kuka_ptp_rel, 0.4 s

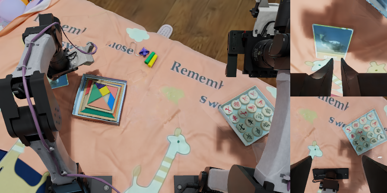R joints -11 86 112 -88 -4 -9, 276 -252 326, 46 -2 -89, -2 -100 1, 87. L joints 9 117 88 -59 -3 76, 373 311 70, 4 7 -100, -92 -39 -6, 13. Camera 5 10 879, 34 -2 -94, -1 -100 2

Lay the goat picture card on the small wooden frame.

L: PTP_REL {A1 0.67, A2 1.02, A3 -0.89, A4 1.48, A5 0.35, A6 3.77}
L: GRIP(12.1)
